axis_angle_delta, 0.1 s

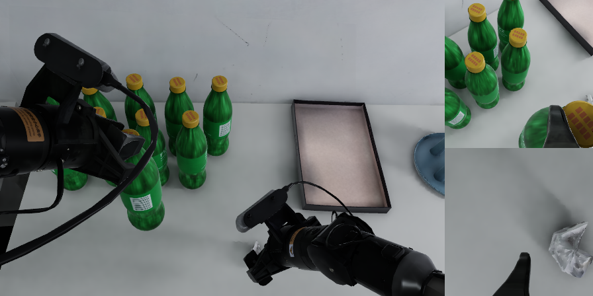R 219 -125 88, 32 24 -92, 61 -79 0, 75. L 261 80 358, 52 -46 -72, -63 -77 4, 27. Camera 2 -8 721, 56 -6 -83, -4 -100 5

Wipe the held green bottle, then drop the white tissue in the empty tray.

right position: -1.4 -1.1 -1.2; rotation: -0.62 0.79 -0.02 4.8; gripper: 7.6
left position: 0.2 -0.1 0.0; rotation: -0.43 -0.90 0.07 0.2; gripper: 0.0
